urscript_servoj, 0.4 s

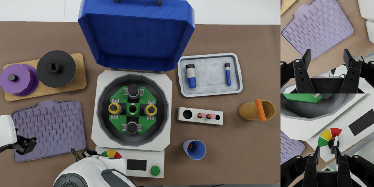R joints 70 12 -13 -102 5 112 98, 304 124 170, -4 -1 -100, -66 -75 3, 36. L joints -8 -29 -2 -129 -1 101 19, 400 359 272, -1 0 -100, -44 -90 0, 65. Camera 444 9 851, 16 -2 -99, 0 -100 2
servoj([1.2277, 0.2021, -0.2249, -1.7761, 0.0862, 1.9497, 1.7116]) # right
rq_move(149) # right
servoj([-0.1443, -0.5034, -0.0363, -2.2590, -0.0156, 1.7638, 0.3376]) # left
rq_move(66) # left

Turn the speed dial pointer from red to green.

servoj([1.2591, 0.1445, -0.2230, -1.8958, 0.0422, 2.0339, 1.8304]) # right
rq_move(150) # right
